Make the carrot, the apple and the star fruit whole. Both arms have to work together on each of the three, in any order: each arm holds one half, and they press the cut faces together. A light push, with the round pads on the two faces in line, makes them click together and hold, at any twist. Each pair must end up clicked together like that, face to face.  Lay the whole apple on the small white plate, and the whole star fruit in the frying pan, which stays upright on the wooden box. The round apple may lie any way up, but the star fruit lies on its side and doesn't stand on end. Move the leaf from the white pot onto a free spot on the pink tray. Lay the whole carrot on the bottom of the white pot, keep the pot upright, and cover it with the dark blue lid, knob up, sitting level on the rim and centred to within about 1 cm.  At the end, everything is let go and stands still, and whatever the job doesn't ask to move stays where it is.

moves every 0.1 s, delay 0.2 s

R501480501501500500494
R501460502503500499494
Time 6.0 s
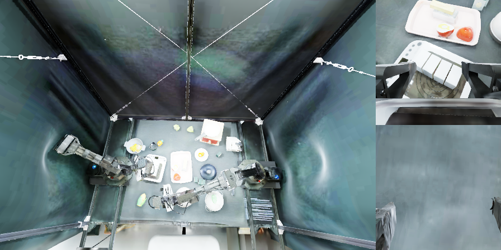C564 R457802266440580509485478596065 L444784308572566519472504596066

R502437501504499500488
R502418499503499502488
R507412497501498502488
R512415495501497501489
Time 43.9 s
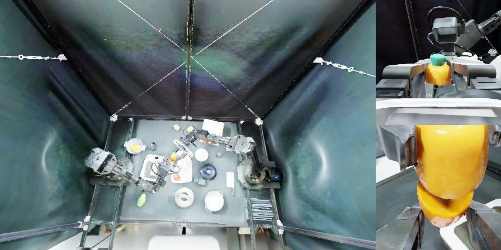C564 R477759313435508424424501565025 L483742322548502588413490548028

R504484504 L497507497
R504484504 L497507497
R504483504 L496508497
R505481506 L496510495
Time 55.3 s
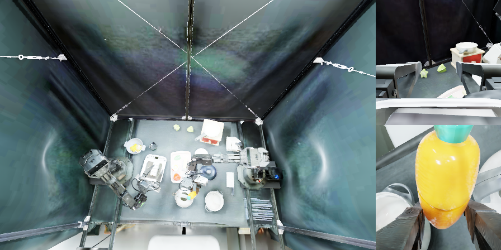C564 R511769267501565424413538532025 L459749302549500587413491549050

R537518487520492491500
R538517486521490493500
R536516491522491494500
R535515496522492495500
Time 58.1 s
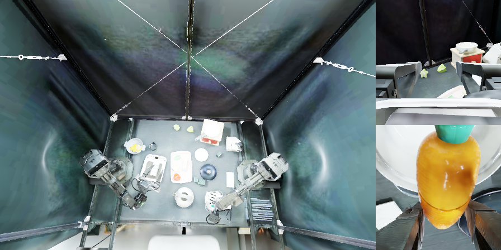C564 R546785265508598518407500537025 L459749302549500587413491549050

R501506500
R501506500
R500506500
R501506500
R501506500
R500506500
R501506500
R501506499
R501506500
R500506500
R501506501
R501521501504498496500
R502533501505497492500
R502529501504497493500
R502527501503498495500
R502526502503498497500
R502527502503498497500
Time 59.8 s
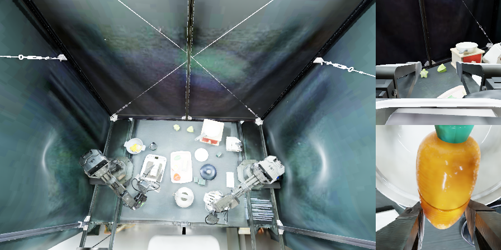C564 R547791265513597521407505536025 L459749302549500587413491549050

R501519503503499498500
R502517503
R501516503
R502517503
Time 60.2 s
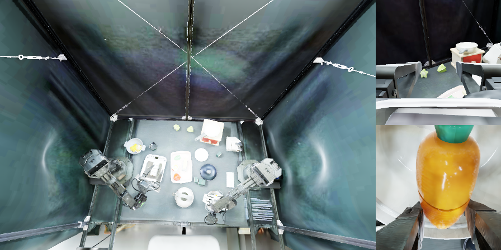C564 R547798265515596522407507535025 L459749302549500587413491549050

R501515502
R502513503
R501512503
R502513503
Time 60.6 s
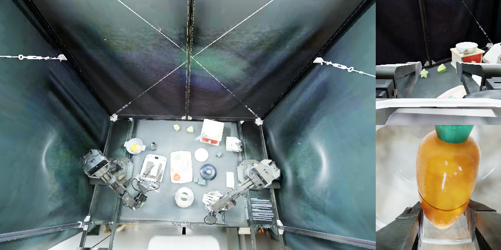C564 R547801265516596522407507535025 L459749302549500587413491549050

R502514503
R502512503
R503509503
R502508504
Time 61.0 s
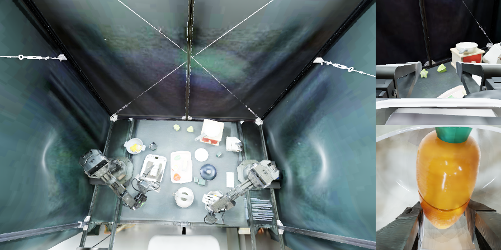C564 R547804265516596522407507535025 L459749302549500587413491549050

R502506503
R501506503
R502506503
R502506503
R501506503
R501506503
R502506503
R502505503
R502506503
R502506504
R502505503
R501506503
R502506503
R501506503501499499515
R502505503502499499515
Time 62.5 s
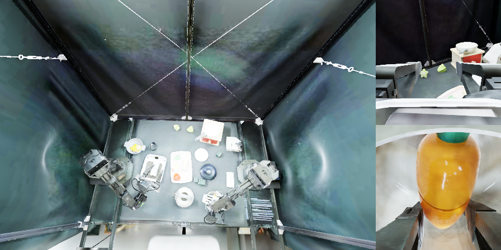C564 R547804265516596522407507535025 L459749302549500587413491549050

R502505503502499499510
R502505503
R501505503
R501505503
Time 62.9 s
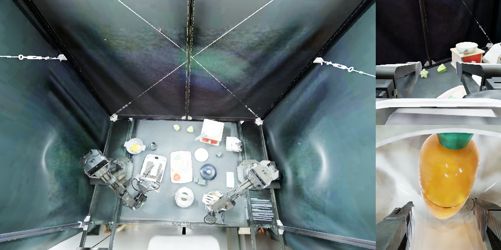C564 R547804265516596522407507535038 L459749302549500587413491549050

R501505503
R498488502
R495472500
R492454500
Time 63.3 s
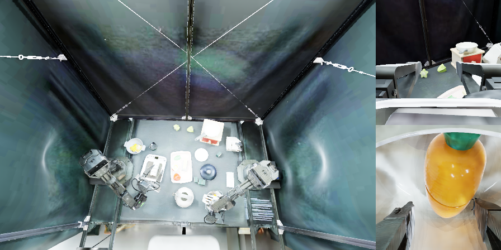C564 R547804265516596522407508535038 L459749302549500587413491549050

R490445502499498502500
R486451519495498502500
R483461534491497501500
R483478542491497502506
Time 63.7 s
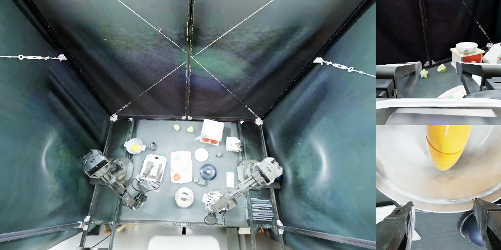C564 R546789266517596522406509534038 L459749302549500587413491549050

R485491543492498503506
R489499538493497503500
R492505539493497504500
R494509540494497504500
